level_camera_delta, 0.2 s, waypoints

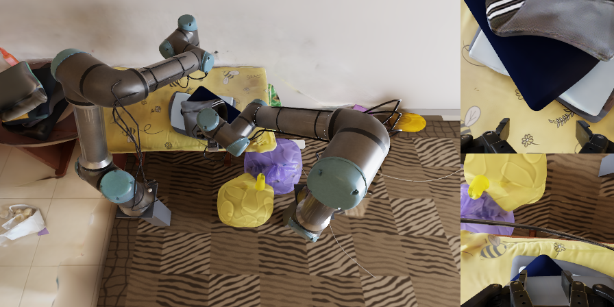R -69 972 540, 2 95 31, -100 3 -5, 50. L -170 975 894, 0 100 0, -95 0 -30, 87. Camera 1168, 0 91 42, 100 0 0

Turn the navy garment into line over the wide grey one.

R500522500500501500499 L500523499500500500500
